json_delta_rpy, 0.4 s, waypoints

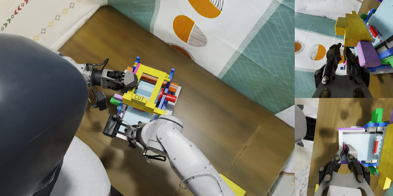R 259 -32 119, -9 50 -86, 98 22 2, 3. L 407 46 172, 39 -92 0, -21 -9 -97, 13. Camera 113 -203 1105, 28 19 -94, 55 -83 0

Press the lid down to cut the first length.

{"right": {"position": {"x": 0.2, "y": 0.0, "z": 0.1}, "rotation": {"roll": 0.0, "pitch": -0.1, "yaw": 0.0}, "grip": 0.00}, "left": {"position": {"x": -1.3, "y": -0.1, "z": -9.4}, "rotation": {"roll": 2.4, "pitch": -6.2, "yaw": -0.2}}}
